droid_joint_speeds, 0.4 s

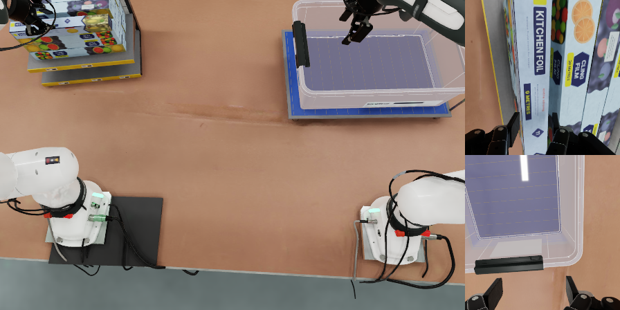R joints 14 -13 7 -121 16 112 105, 455 -284 382, 0 23 -97, -100 -2 0, 78. L joints 13 -19 0 -144 -29 143 -62, 514 611 306, 43 -19 -88, 90 16 40, 43. Camera -196 -1 1142, 33 1 -94, 5 -100 0

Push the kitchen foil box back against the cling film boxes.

[0.00, 0.00, 0.00, 0.00, 0.00, 0.00, 0.00, 0.13, -0.07, 0.18, 0.01, 0.05, -0.10, 0.13, 0.07, 0.03]
